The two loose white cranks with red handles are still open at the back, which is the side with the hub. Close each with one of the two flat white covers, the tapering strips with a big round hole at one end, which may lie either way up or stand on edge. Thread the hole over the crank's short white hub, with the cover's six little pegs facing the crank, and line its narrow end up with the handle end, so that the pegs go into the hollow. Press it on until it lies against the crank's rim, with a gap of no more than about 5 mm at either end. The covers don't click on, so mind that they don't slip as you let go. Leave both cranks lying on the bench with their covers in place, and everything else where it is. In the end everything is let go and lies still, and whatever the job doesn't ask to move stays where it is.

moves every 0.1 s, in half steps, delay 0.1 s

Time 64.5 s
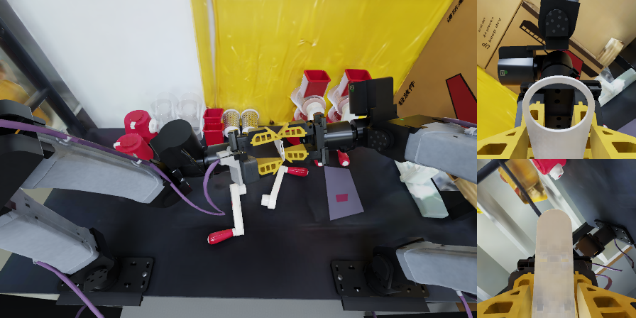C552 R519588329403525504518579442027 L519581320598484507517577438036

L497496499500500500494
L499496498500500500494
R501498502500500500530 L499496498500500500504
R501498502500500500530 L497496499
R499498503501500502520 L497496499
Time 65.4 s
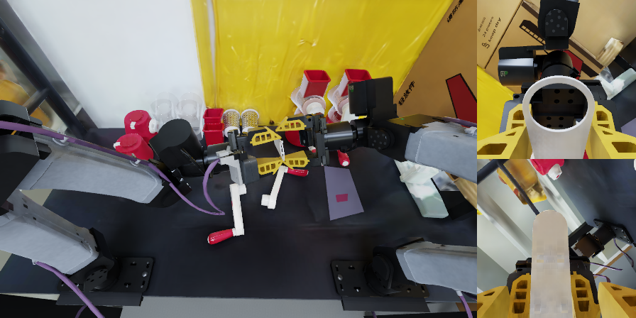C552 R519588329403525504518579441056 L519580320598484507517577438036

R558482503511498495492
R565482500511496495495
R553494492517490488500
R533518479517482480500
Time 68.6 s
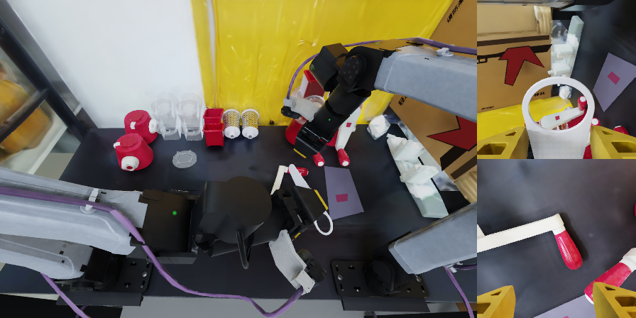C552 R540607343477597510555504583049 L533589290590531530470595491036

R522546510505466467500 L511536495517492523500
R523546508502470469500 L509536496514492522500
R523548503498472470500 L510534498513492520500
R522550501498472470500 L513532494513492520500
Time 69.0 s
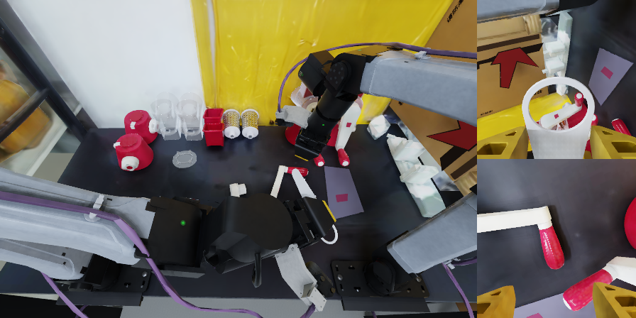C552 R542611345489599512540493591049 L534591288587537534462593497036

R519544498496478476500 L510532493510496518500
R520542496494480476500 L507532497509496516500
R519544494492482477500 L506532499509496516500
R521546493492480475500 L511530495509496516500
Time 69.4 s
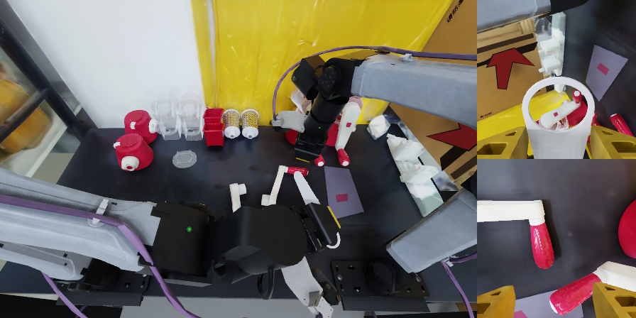C552 R542614346496599513530488595049 L535592286584540537457590500036

R519546494493480475500 L514528492511496515500
R519542494494482476500 L512528493508496514500
R518538492494486481500 L508528499507496512500
R519534489491492484500 L505528502505496511500
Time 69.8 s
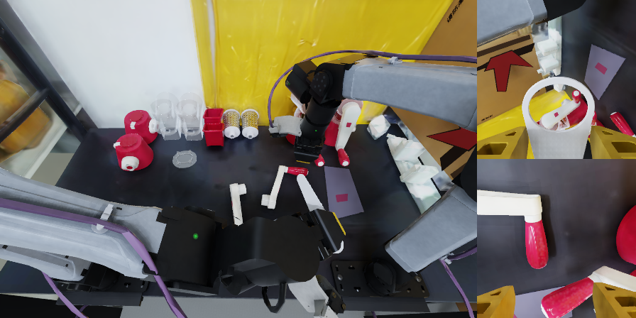C552 R543616347502599514521486597049 L536592285582542539454589502036

R520532487490494487500 L506526504504496509500
R518532486491496489500 L508526503503498507500
R517530484491498489500 L507524501503498507500
R517530484491498489500 L504522500502500506500
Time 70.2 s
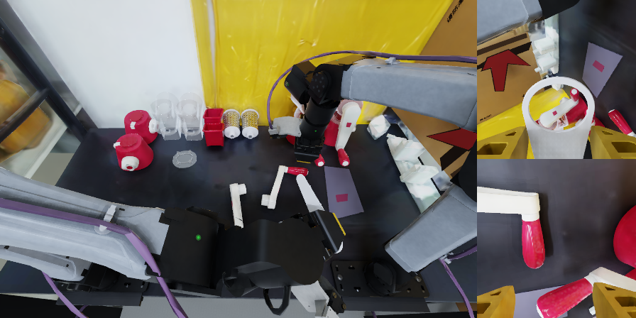C552 R543617348503599515518485597049 L536594285581543540452588503036

R515526485492498491500 L503510501
R510518489493498494500
R506506493
R503502497
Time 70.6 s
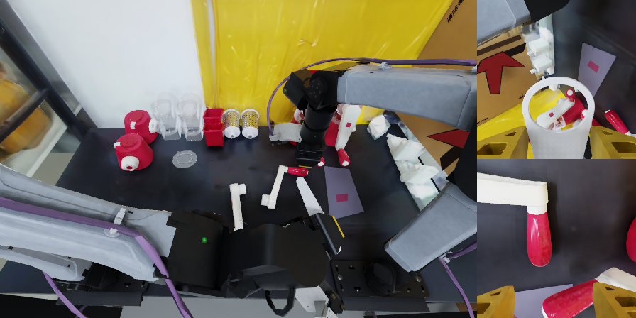C552 R545620346507599511517488598049 L537596285580545540450586504036

hold
hold
R501530497497502497500
R502560495494502496500
R502570495493502494500
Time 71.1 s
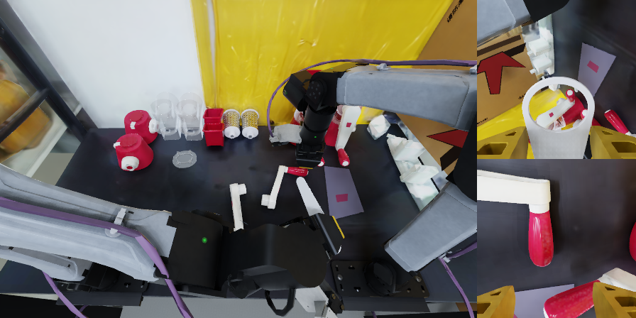C552 R545622345508599510516489598049 L537596285580545540450586504036

R497576499496502495500
R492572508499502498500
R491558510
R491542510
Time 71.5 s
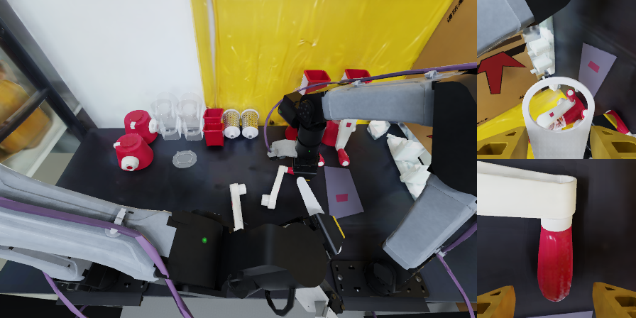C552 R546635343512599504516494599049 L537595285580544540450587504036

R492524512505504502500
R491516510505504502500
R492514508
R494514502
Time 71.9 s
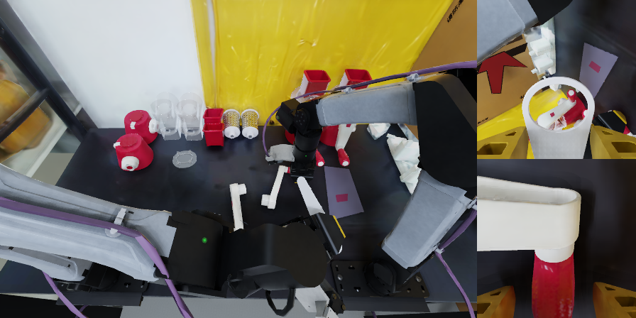C552 R546639345512599505516493599049 L537595285580544540451587504036

R496510502
R496506502
R497506499500504500460
R497508499500504500460
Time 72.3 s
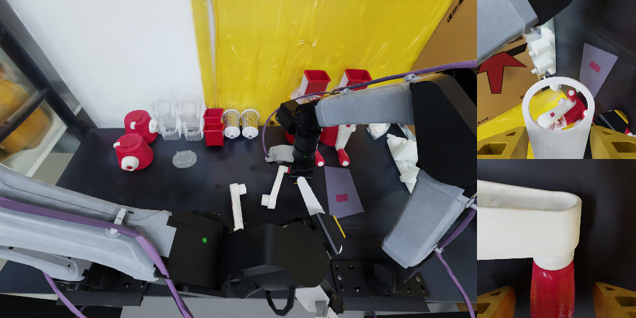C552 R546640345512599505515493599039 L537595285580544540451587504036

R497506499500504500472
R497506499500504500475
R497506499500504500475
R497506499500504500475
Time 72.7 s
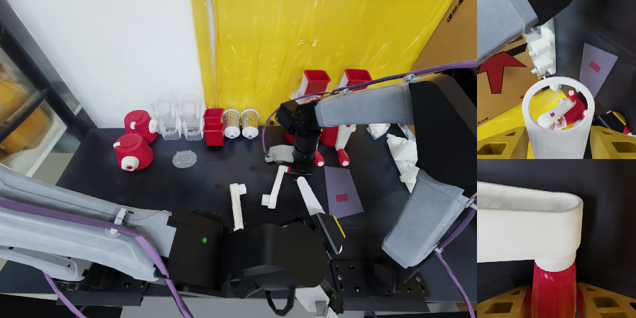C552 R546640345512599505515493599027 L537595285580544540451587504036

R496478486
R494452472501504502490
R493440468
R499438442501502506490
R505446420502504510490
R511456399498504512490
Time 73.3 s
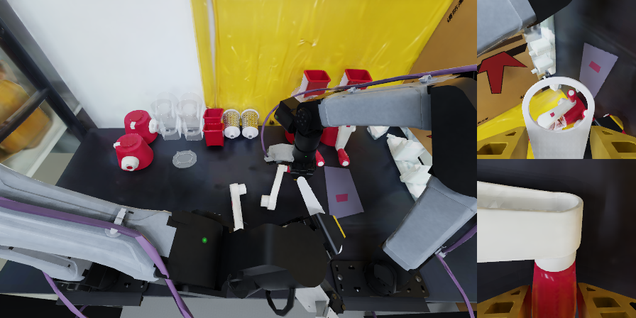C552 R545635341510599508514491599027 L537595285580544540451587504036

R505466421498504510490
R520468439500502520490
R538470442499500529490
R546470441502498534490
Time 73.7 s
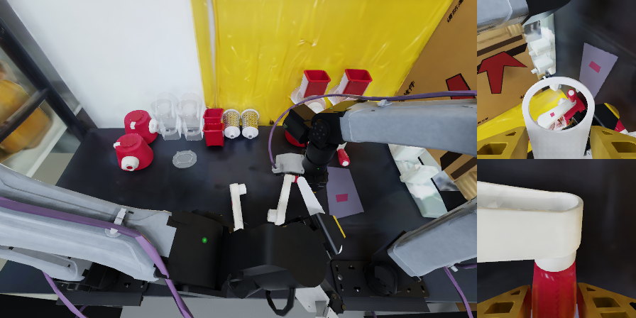C552 R548632329507599509513491599027 L537595285580544540451587504036

R553464466507494541490
R554466479507486543490
R550474485507484541490
R539472485507478541490 L511506506
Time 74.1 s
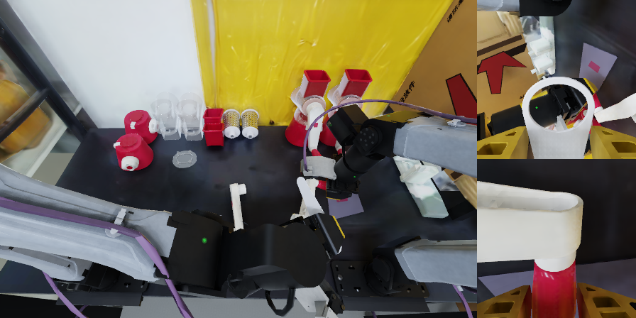C552 R561628324493599512518489598027 L537595285580544540450587504036

R528470484508474540490 L522512510
R521470482508476540490 L527512512
R511474480506478534490 L528502514
R497470482505478533490 L530488515499500494500
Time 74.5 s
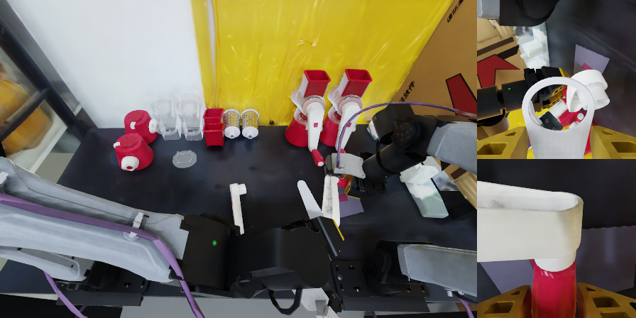C552 R571626325479597516516487598027 L538600286578547541447585504036

R488466483507480532490 L535480511499500492500
R486464488506484530490 L537476510498502490500
R487462495507488527490 L537474510498502490500
R484458498507490525490 L533472510498502490500
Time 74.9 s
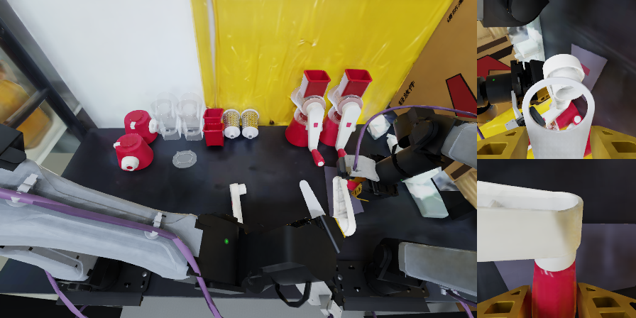C552 R574625323470594515511487599027 L541603288577548542446584504036

R486456504507492525490 L534474509498502490500
R488456503507494525490 L534476507498502490500
R487462501506494524490 L529474507498502490500
R485466500504496520490 L526472504498502490500
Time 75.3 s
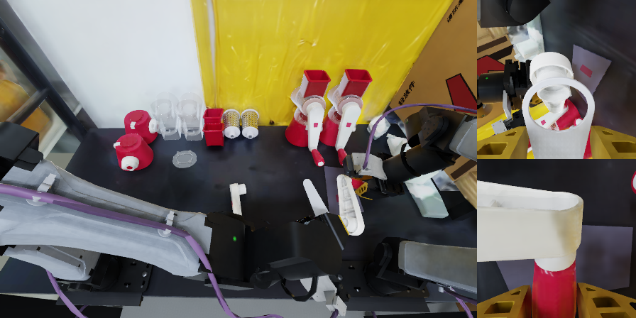C552 R575623323464592516508486599027 L543604289577547542446584504036

R480468500503496516490 L521468504498502490500
R481470502504498515490 L520466502498502490500
R483470501504500514490 L520468502499502492500
R483472501504500514490 L519470503499502492500
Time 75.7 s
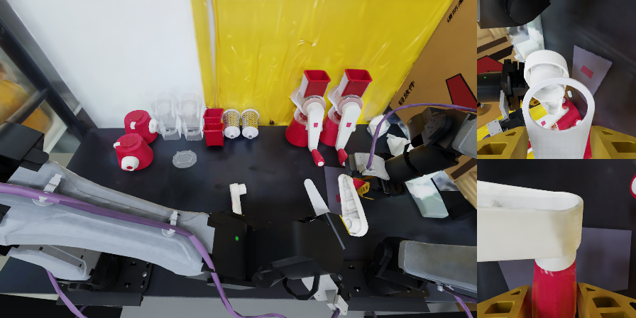C552 R575622323461591516506485599027 L544604289578547542447585504036

R486474502503502512490 L514476503499502494500
R489482500501502508490 L507490501
R493490499
R497494499
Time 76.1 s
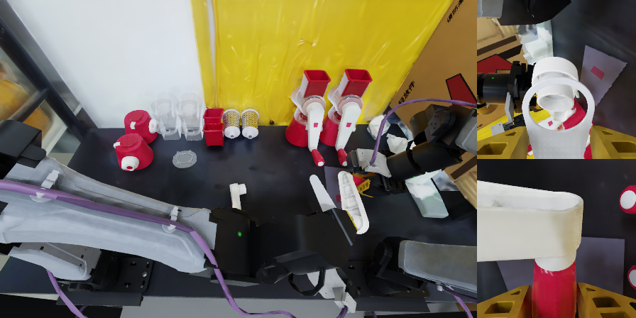C552 R573619323456589516507485599027 L546601290579545541450586504036

hold
hold
hold
hold
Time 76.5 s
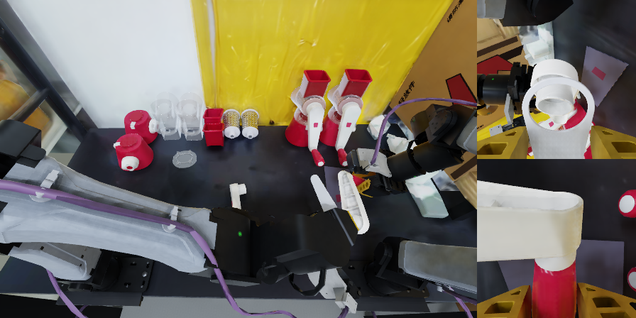C552 R572618322456588517507485599027 L546600290580544541450586504036

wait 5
L504500505
L510502509500498500500
L514504513
L517506514500496500500
L517504514
L516502513499496498500
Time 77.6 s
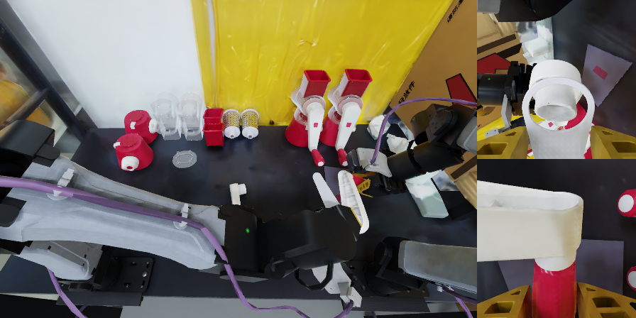C552 R572618323456588517508485599027 L548601292579545542449586503036

L511500515
L507500517499496498500
L504500514
L504500514499496498500
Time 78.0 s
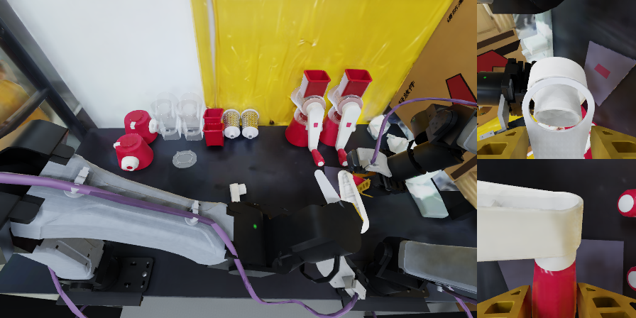C552 R572618323456588517508485599027 L550602294578545544449586502036

L503500512
L503500512
L504500514500496500500
L504498514
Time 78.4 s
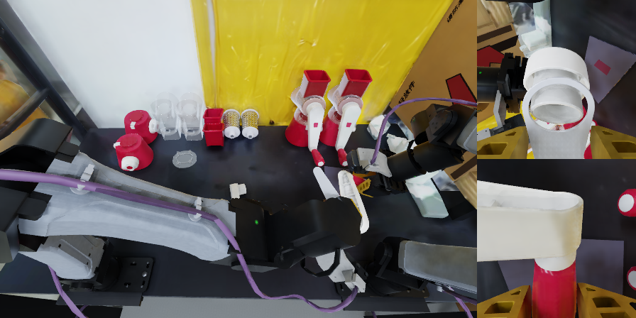C552 R573618323456588517508485599027 L550602296577545545449586501036

L504498509
L501498506
hold
hold
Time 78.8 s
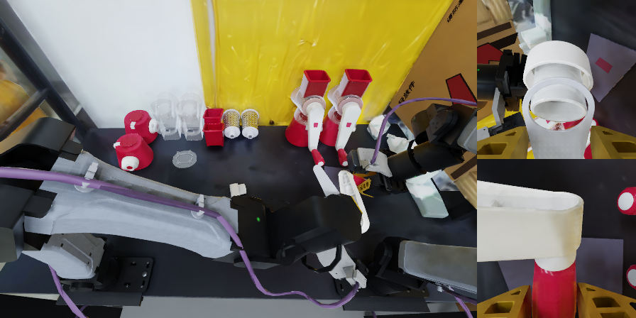C552 R573618323456588517508485599027 L551602297577545546449586501036

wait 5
L502502504
L506502504
L509504505494508501500
R498502496 L510504502487518501500
R498500494 L510502502482526499500
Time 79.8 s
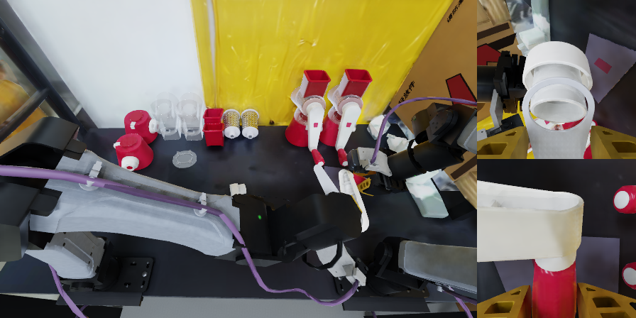C552 R573618324457589518508483598027 L551603298577546544448586501036

R494500492 L510500498480532500500
R491500489495498504490 L510498493480536498500
R490500487496498506490 L508496492480538498500
R488498488494498507490 L510496489478542499500
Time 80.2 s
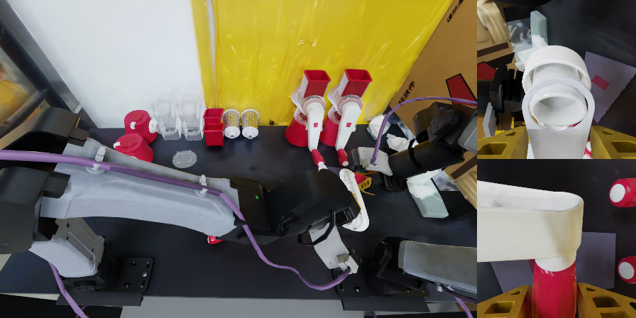C552 R575619324459589520508482598027 L553604299582550528448585499036

R488500488494498507490 L513498486475544498500
R491500489495498504490 L510500487482534499500
R497502493 L508506488486528502500
R500502496 L505506491488524507500
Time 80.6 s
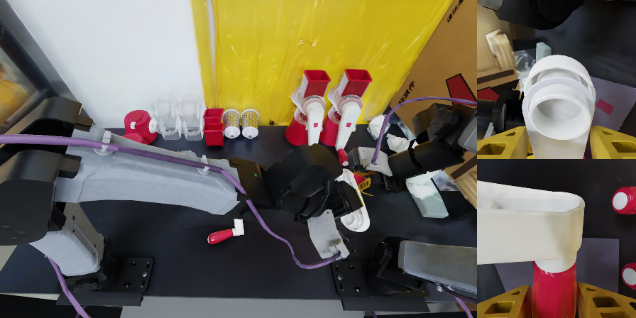C552 R573618323456588518508484598026 L555604299586551507449586499036

L506510493487526510500
L505510496486526513500
R503502503 L502510495487526510500
R503502503 L500510496488524507500
